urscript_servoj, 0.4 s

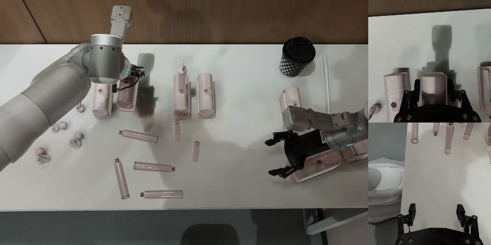R joints 67 62 -77 -81 37 10 75, 419 -219 99, -8 68 -73, 100 1 -9, 69. L joints -87 21 100 -59 -133 40 44, 648 140 95, 46 -2 -89, -5 -100 0, 46. Camera 146 3 872, 42 -1 -91, 1 -100 2
servoj([1.1667, 1.0887, -1.3450, -1.4100, 0.6419, 0.1828, 1.3151]) # right
rq_move(2) # right
servoj([-1.5236, 0.3605, 1.7375, -1.0219, -2.3271, 0.6966, 0.7745]) # left
rq_move(89) # left

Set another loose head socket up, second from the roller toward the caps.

servoj([1.4289, 1.1016, -1.6259, -1.3875, 0.5037, 0.0066, 1.3891]) # right
rq_move(0) # right
servoj([-1.4363, 0.3435, 1.6592, -0.9830, -2.2704, 0.6738, 0.8137]) # left
rq_move(253) # left
